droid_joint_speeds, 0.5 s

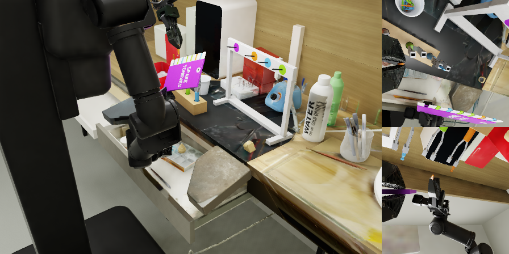R joints -8 -26 85 -74 72 65 -73, 262 -9 150, 54 62 57, -79 13 60, 7. L joints -70 56 -58 -114 55 74 -50, 407 129 250, -7 -58 -81, -90 -31 30, 4. Camera -380 -1075 737, 49 70 -52, 81 -58 -1

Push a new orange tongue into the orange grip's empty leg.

[0.00, 0.00, 0.00, 0.00, 0.00, 0.00, 0.00, 1.00, 0.11, -0.11, 0.32, -0.09, 0.73, 0.51, 1.34, 1.00]
